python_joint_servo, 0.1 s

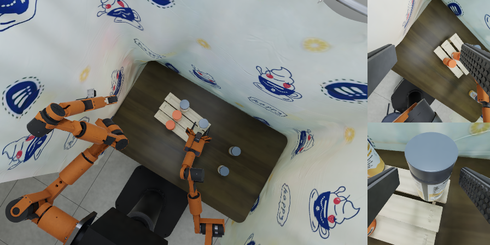R joints 131 -101 -122 -77 -9 74 29, 603 -18 203, 75 10 -65, 13 -99 -1, 71. L joints 2 104 62 102 74 -146 -153, 460 371 533, 31 2 -95, 63 -76 18, 73. Camera 457 7 1520, 9 5 -100, 51 -86 0
right.servo_j([2.293, -1.767, -2.134, -1.346, -0.162, 1.285, 0.506])
right.gripper.move(0.071)
left.servo_j([0.029, 1.823, 1.086, 1.777, 1.292, -2.555, -2.677])
left.gripper.move(0.073)

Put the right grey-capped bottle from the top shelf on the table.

right.servo_j([2.323, -1.757, -2.155, -1.292, -0.143, 1.252, 0.533])
right.gripper.move(0.073)
